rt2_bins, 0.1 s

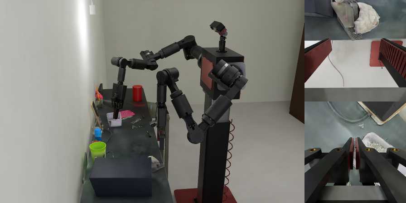R 613 -18 83, 18 18 -97, 69 -72 0, 3. L 376 471 121, 1 2 -100, -1 -100 -2, 86. Camera 548 1776 839, -9 -93 -34, -100 10 0

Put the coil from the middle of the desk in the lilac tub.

0 130 118 131 127 129 127 255 128 128 128 128 128 128 0
